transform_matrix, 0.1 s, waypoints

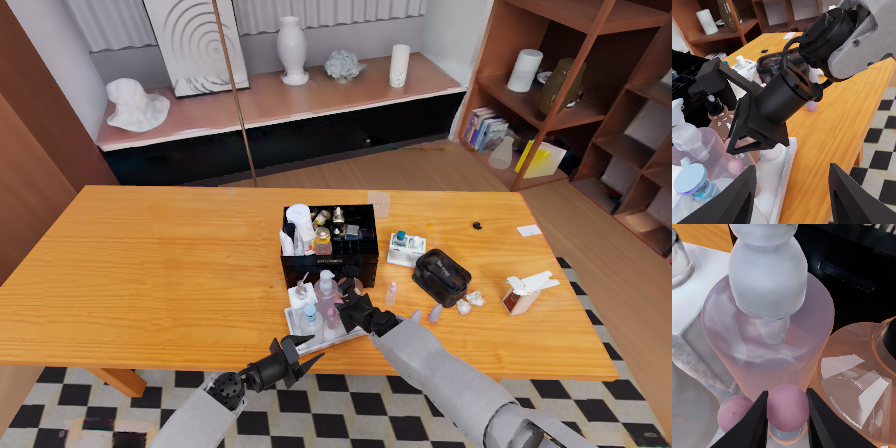R 658 54 117, 65 54 -54, 64 -77 0, 23. L 479 114 230, 54 -81 -24, -84 -50 -21, 44. Base. Camera 158 61 999, 68 1 -73, 0 -100 0
right matrix: 0.417 0.636 0.649 0.658 0.343 -0.771 0.536 0.054 0.842 0.000 -0.540 0.117; gripper: 0.023
left matrix: -0.055 -0.841 0.538 0.479 -0.316 -0.497 -0.809 0.114 0.947 -0.215 -0.238 0.230; gripper: 0.044
base: 0.000 0.000 0.000

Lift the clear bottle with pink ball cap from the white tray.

right matrix: 0.427 0.626 0.652 0.654 0.333 -0.779 0.531 0.053 0.841 -0.009 -0.541 0.132; gripper: 0.000
left matrix: -0.057 -0.839 0.542 0.479 -0.318 -0.499 -0.806 0.115 0.946 -0.218 -0.239 0.230; gripper: 0.046
base: 0.000 0.000 -0.001
